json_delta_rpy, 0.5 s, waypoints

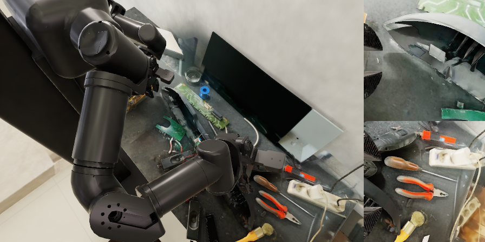R 185 -599 182, 22 -45 -87, -90 -43 0, 68. L 195 3 44, 3 -3 -100, -93 -36 -2, 31. Camera -115 -567 957, 30 35 -89, 75 -66 0

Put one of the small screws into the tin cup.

{"right": {"position": {"x": -0.1, "y": 0.1, "z": -0.1}, "grip": 0.66}, "left": {"position": {"x": 0.9, "y": 4.8, "z": -29.8}, "grip": 0.14}}
